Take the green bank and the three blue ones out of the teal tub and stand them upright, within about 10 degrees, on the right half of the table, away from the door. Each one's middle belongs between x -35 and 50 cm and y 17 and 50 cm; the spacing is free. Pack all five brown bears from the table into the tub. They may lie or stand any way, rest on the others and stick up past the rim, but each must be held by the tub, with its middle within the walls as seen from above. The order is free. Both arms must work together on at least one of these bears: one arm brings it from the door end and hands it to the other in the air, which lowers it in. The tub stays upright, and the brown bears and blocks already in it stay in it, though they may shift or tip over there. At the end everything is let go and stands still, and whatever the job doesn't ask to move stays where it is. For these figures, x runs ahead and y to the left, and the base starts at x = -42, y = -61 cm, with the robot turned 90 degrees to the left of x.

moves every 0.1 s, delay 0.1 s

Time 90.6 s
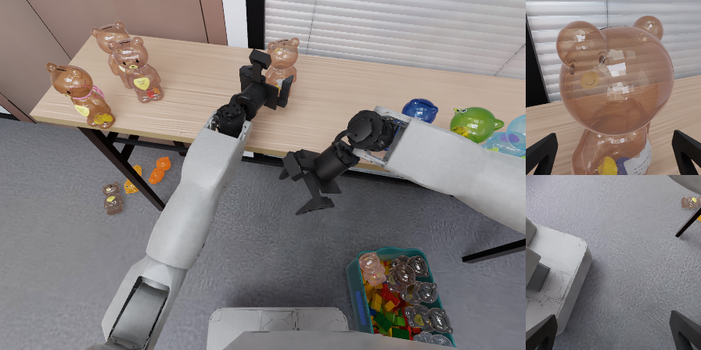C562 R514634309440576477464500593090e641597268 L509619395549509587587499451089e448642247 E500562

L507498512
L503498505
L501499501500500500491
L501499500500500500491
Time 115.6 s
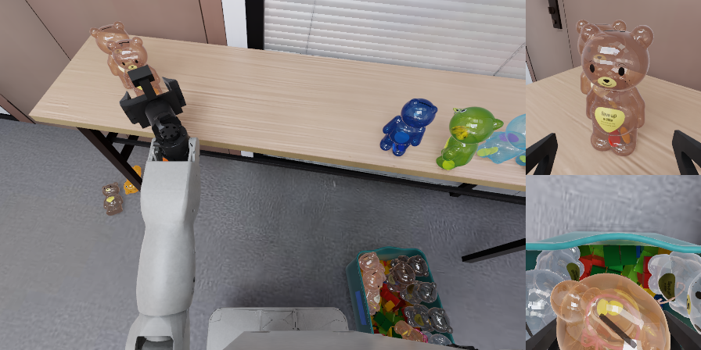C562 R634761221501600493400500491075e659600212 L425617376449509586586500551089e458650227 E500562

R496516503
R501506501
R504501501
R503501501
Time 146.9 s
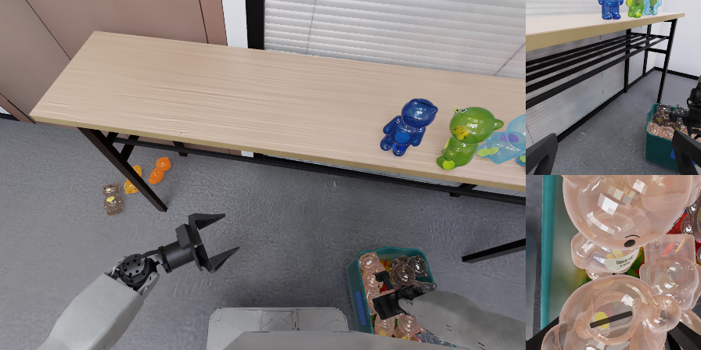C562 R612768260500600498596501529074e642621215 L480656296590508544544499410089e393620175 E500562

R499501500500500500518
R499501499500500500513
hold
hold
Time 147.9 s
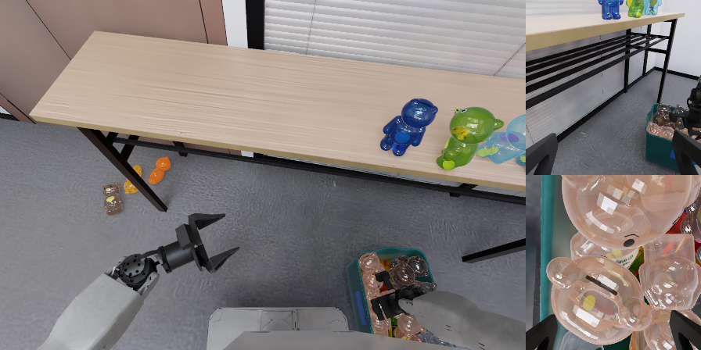C562 R611768260500600498596500529090e643620215 L480656296590508544544499410089e393620175 E500562

R502467500
R508461500
R508457494
R505455492
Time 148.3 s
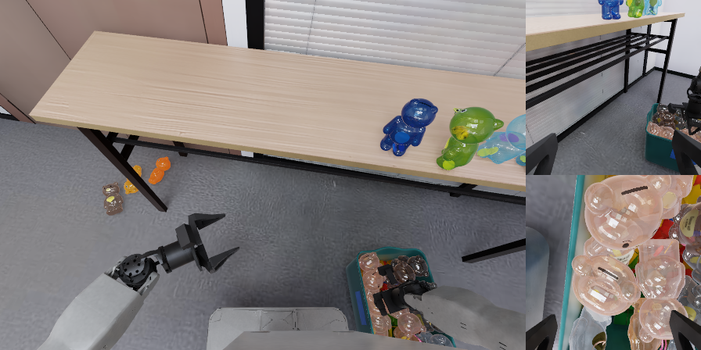C562 R610754264500600500596500529090e650612214 L480656296590508544544499410089e393620175 E500562

R504453493
R505453494
R506455495
R505457494
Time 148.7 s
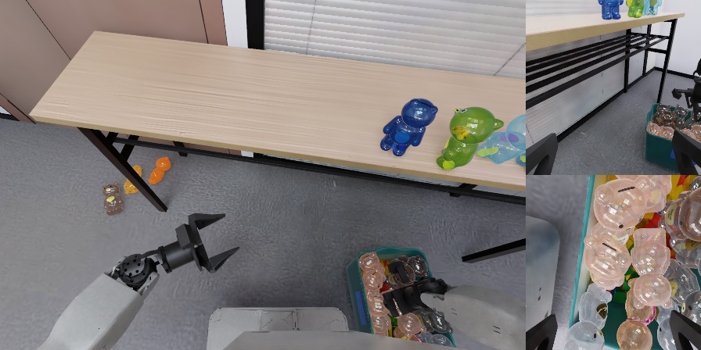C562 R610735263500600500596500529090e660599212 L480656296590508544544499410089e393620175 E500562

R503467495
R503476494
R503490495
R502499495
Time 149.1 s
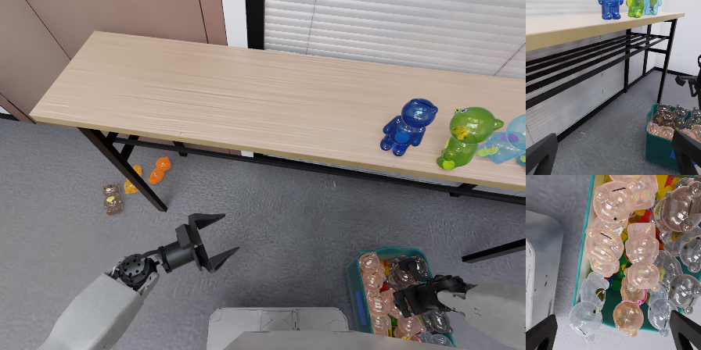C562 R612722263501600500596499529090e665589212 L480656296590508544544499410089e393620175 E500562

R499502496
R499502496
R499502496
R499502496
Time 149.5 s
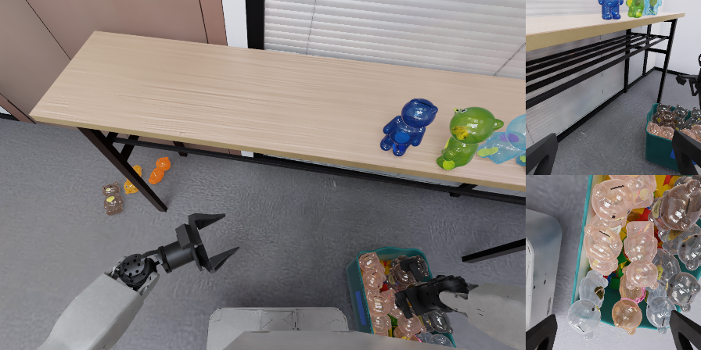C562 R612722262501600500596499529090e665588212 L480656296590508544544499410089e393620175 E500562

R500501498
R500501499
hold
hold
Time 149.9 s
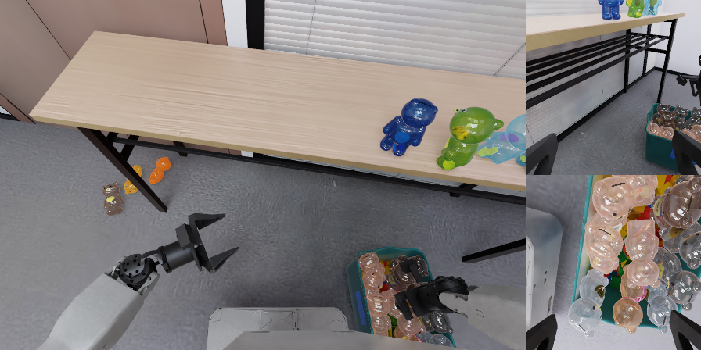C562 R612722262501600499596499529090e665588212 L480656296590508544544499410089e393620175 E500562

hold
hold
hold
hold
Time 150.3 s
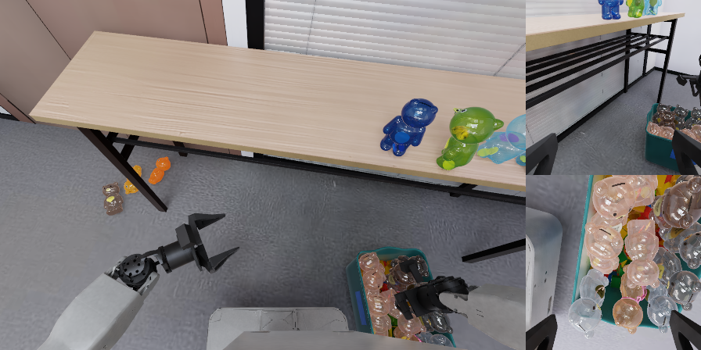C562 R612722262501600499596499529090e665588212 L480656296590508544544499410089e393620175 E500562

hold
hold
hold
hold
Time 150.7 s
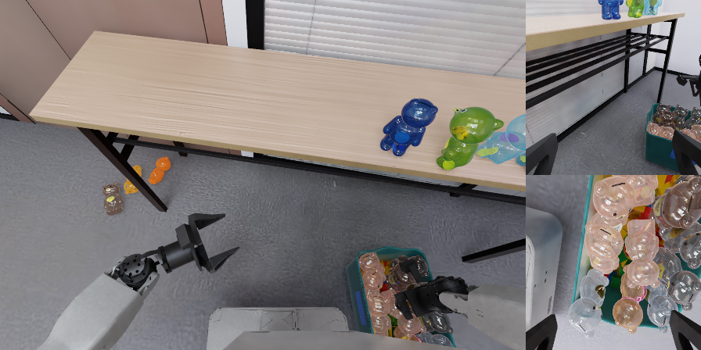C562 R612722262501600499596499529090e665588212 L480656296590508544544499410089e393620175 E500562

hold
hold
hold
hold
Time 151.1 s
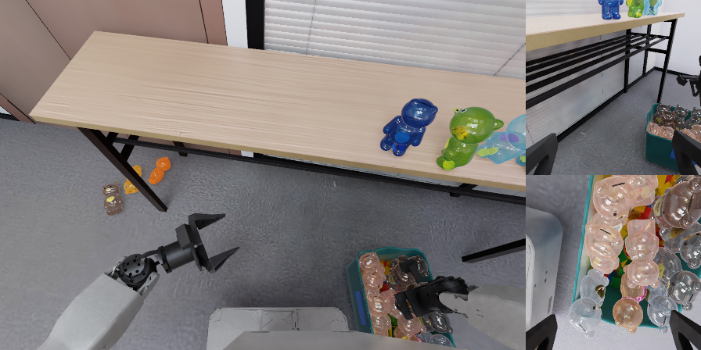C562 R612722262501600499596499529090e665588212 L480656296590508544544499410089e393620175 E500562

done
